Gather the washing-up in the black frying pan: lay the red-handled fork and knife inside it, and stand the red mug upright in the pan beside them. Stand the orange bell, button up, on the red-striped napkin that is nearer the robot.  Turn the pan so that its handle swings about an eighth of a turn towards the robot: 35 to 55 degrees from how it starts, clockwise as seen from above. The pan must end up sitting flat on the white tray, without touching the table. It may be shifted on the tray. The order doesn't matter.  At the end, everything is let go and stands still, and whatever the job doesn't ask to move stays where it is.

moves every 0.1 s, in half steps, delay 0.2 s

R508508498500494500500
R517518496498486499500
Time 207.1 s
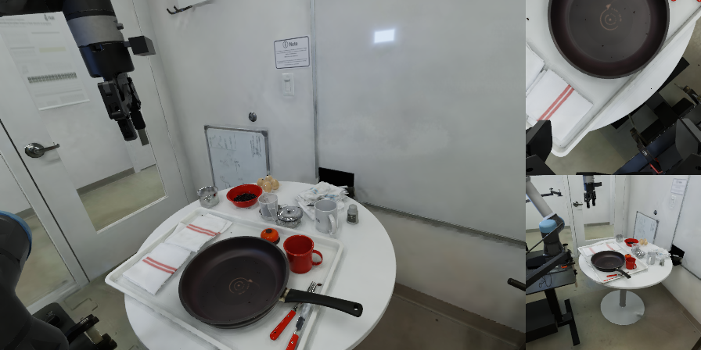C525 R433532377504600500524499403085

R536544492497466498500
R551564487496452500500
R570586483494438498494
R577594480494432498494
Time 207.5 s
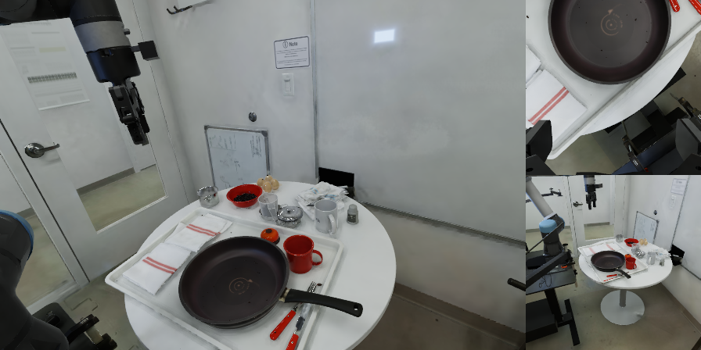C525 R438537376505600500541498409085

R581600480492426497492
R581600478491426499500
R582600479490426501495
R581602478490426501500
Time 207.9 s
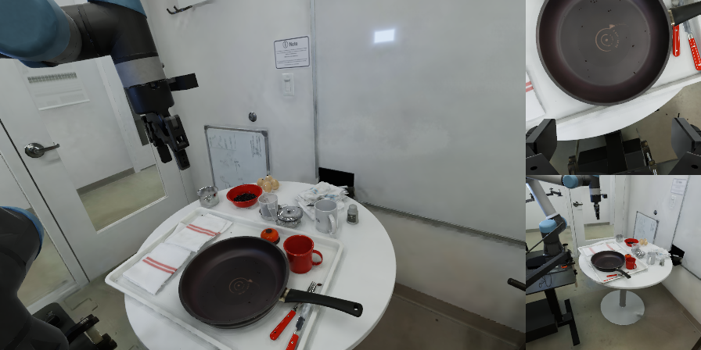C525 R453553373508600499576493435077

R579602479490426501494
R578602478488426500500
R581602478488426500494
R579602477488426500500
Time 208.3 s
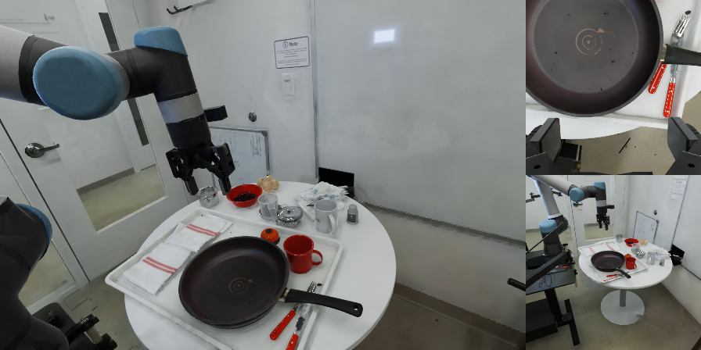C525 R468571370509600497597490476071

R579602477489426502494
R578602478489426502500
R578602478488426504495
R579600479487428501500
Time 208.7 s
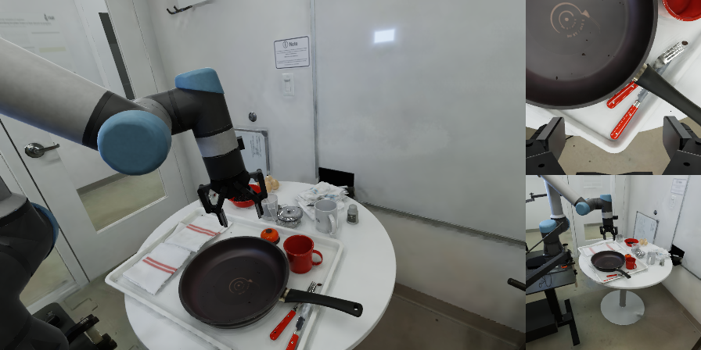C525 R483588367512599495597490523065

R578600478486428503495
R579602479487430501500
R572606480486434503494
R569610480489438502500
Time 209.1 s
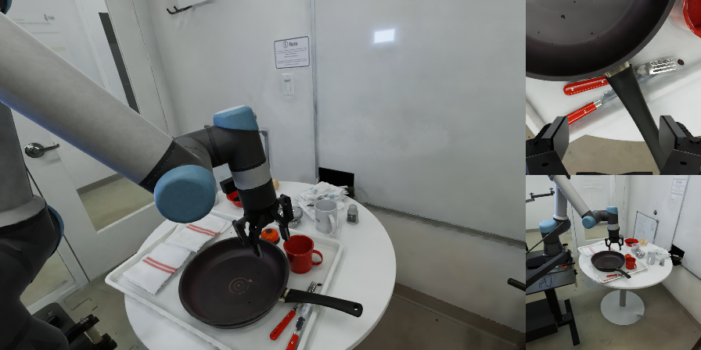C525 R497605364513599493576494564060

R553602484491452504500
R539590487493464503500
R519564493494482501500
R509548494497490501500
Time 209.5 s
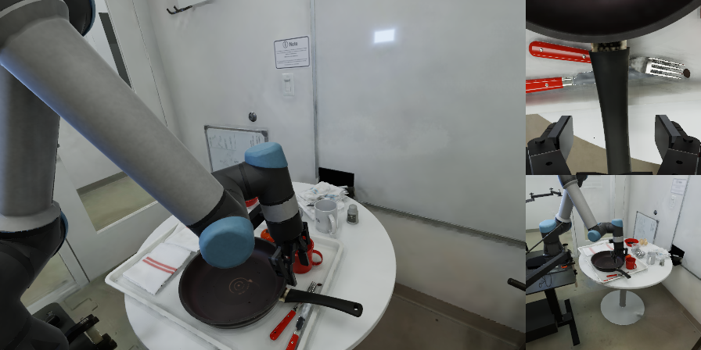C525 R508623361515599492552499585057

R500522496
R499512497
R498504499
R498504499
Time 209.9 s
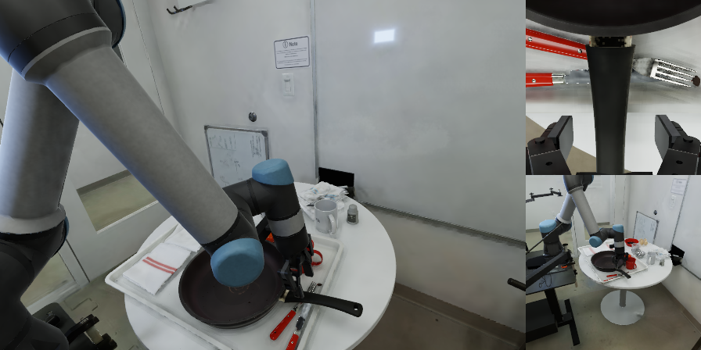C525 R509629361516598492548500588057

R497502498
R497502498
R497502498
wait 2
R497516498
R495530497500502500500
R497546498
R497550498
R498538499
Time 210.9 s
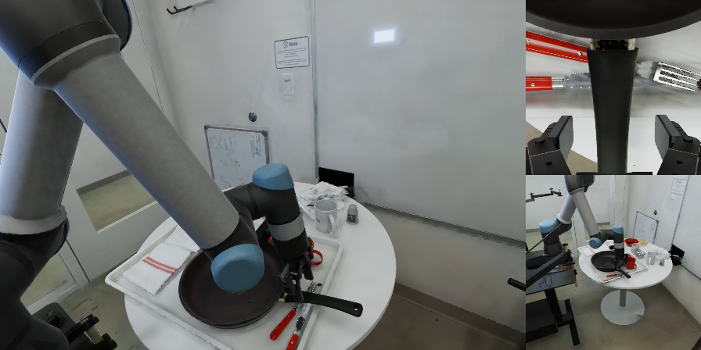C525 R509633360515598491549500587057

R500522500
R502506501500500500460
R502502501500500500460
R502498501500500500460
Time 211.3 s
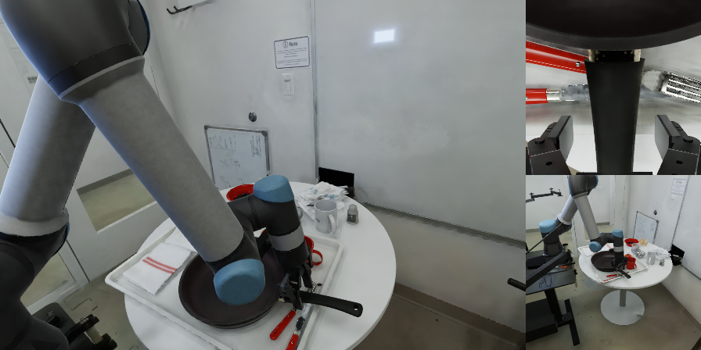C525 R508638360515598491549500587056

R503498499500500500460
R503498499500500500471
R502498501500500500470
R502498501500500500470
